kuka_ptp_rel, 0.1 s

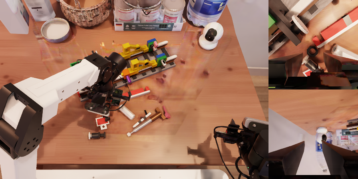R joints -10 23 25 -37 2 1, 213 -335 149, 80 -13 -58, 17 99 1, 32. L joints -36 117 88 -59 0 160, 322 80 42, 2 -1 -100, -25 -97 0, 39. Camera 3 -4 784, 45 -2 -90, 2 -100 3

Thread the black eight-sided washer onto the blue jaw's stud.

R: GRIP(30.8)
L: PTP_REL {A1 0.02, A2 0.05, A3 -0.08, A4 0.00, A5 0.03, A6 -0.06}
L: GRIP(40.0)
